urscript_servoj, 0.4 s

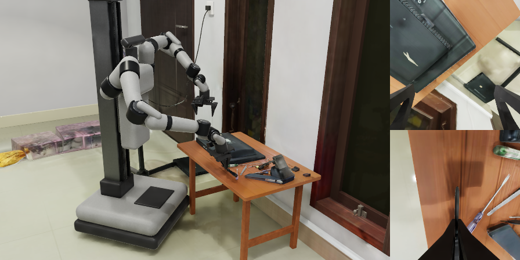R joints -43 40 -56 -92 -37 -8 -60, 497 -90 49, 17 20 -97, 64 72 26, 3. L joints -82 90 -94 -136 1 37 -59, 270 270 173, 0 3 -100, -100 -3 0, 89. Camera 922 -1651 816, -32 88 -34, 94 35 0
servoj([-0.7570, 0.6934, -0.9689, -1.6143, -0.6388, -0.1431, -1.0542]) # right
rq_move(247) # right
servoj([-1.4292, 1.5730, -1.6355, -2.3707, 0.0150, 0.6468, -1.0291]) # left
rq_move(3) # left

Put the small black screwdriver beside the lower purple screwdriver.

servoj([-0.6950, 0.6121, -0.8611, -1.4153, -0.7297, -0.3133, -1.0125]) # right
rq_move(255) # right
